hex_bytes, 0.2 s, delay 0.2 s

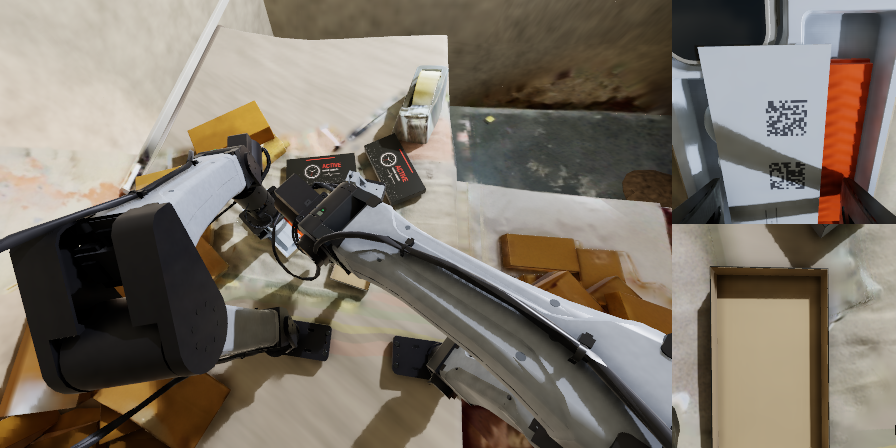R 20 456 155, 23 90 36, 94 -11 -33, 98. L -185 535 213, 3 100 1, 71 -3 70, 57. Camera 565, -7 93 36, 100 8 0

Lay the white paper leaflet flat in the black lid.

8048047F980880480B0028197F67FF7F880B8016DB
